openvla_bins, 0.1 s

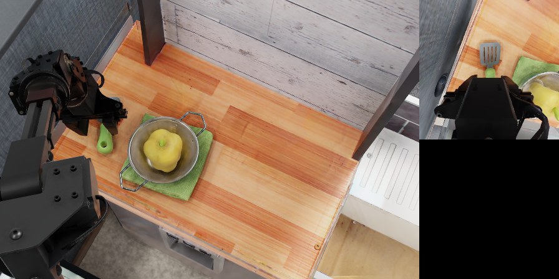R -154 -21 786, 13 38 92, 99 -2 -13, 35. Camera 766, 0 -36 -93

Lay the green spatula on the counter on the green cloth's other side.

128 130 132 128 128 128 180
